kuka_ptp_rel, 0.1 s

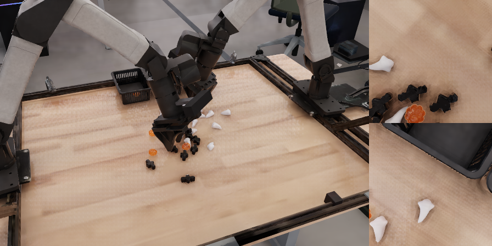R joints -8 110 66 -27 17 42, 114 -101 30, 36 23 -91, 52 -85 -1, 45. L joints -8 121 81 -34 17 46, -40 39 22, -31 -25 -92, -62 78 0, 41. Camera -727 264 595, 77 -29 -57, -35 -94 0

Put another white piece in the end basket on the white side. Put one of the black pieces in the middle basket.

R: PTP_REL {A1 0.02, A2 -0.05, A3 -0.01, A4 -0.04, A5 0.00, A6 0.02}
R: GRIP(46.0)
L: GRIP(42.2)
